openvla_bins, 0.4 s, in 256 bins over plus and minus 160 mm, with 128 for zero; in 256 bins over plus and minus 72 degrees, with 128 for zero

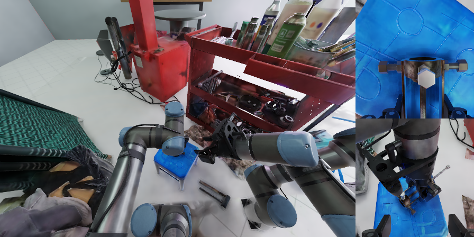R 99 115 502, -56 14 81, 60 -60 52, 73. L -12 162 682, -1 66 75, -100 3 -4, 47. Camera 893, 0 -66 -75

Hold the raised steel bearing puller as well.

128 128 128 128 128 128 211 128 129 129 128 128 128 212
